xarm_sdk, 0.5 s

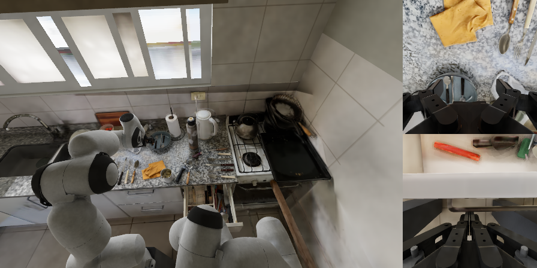R 125 -17 98, 10 0 -99, 5 -100 0, 1. L 625 361 382, 21 3 -98, -15 99 0, 85. Camera -67 -49 1268, 67 3 -75, 1 -100 -3
right.set_servo_cartesian([124.6, -17.5, 97.8, 179.9, -5.8, 3.0])
right.set_gripper_position(12)
left.set_servo_cartesian([624.8, 361.5, 381.6, -179.9, 12.1, -171.4])
left.set_gripper_position(849)

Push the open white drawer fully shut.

right.set_servo_cartesian([125.5, -17.3, 95.4, 179.7, -5.9, 3.3])
right.set_gripper_position(0)
left.set_servo_cartesian([614.1, 362.8, 388.7, -179.9, 12.0, -172.9])
left.set_gripper_position(850)
